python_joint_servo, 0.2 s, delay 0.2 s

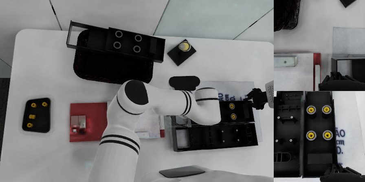R joints 26 77 -116 -45 -92 -71 70, 286 -397 26, -1 25 -97, 100 2 0, 3. L joints -83 -120 -29 -65 -68 68 89, 235 -59 44, 3 -6 -100, 2 -100 6, 5. Camera 148 208 858, 22 -14 -97, -4 -99 14
right.servo_j([0.449, 1.344, -2.024, -0.777, -1.612, -1.232, 1.227])
right.gripper.move(0.003)
left.servo_j([-1.447, -2.095, -0.499, -1.141, -1.182, 1.179, 1.561])
left.gripper.move(0.005)

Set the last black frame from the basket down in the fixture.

right.servo_j([0.453, 1.346, -2.030, -0.779, -1.613, -1.230, 1.234])
right.gripper.move(0.016)
left.servo_j([-1.449, -2.098, -0.499, -1.124, -1.191, 1.181, 1.570])
left.gripper.move(0.024)
